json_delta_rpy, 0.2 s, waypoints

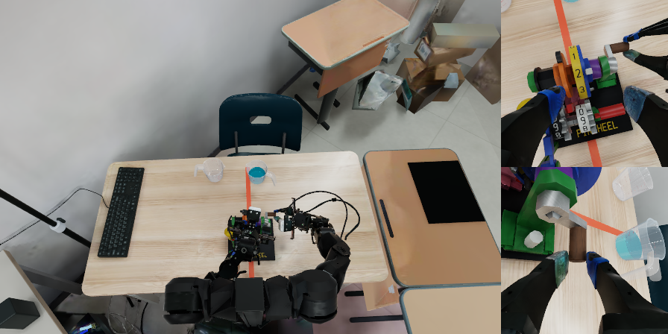R 356 -106 80, 43 78 -46, 76 -4 64, 17. L 284 -20 173, 65 -17 -74, -25 -97 0, 58. Camera -87 -10 1242, 50 0 -87, -3 -100 -2

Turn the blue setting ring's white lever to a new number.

{"right": {"rotation": {"roll": -0.3, "pitch": -0.6, "yaw": -0.2}, "grip": 0.03}, "left": {"position": {"x": 19.5, "y": 1.3, "z": -8.4}, "rotation": {"roll": 1.1, "pitch": 3.0, "yaw": 0.1}, "grip": 0.20}}
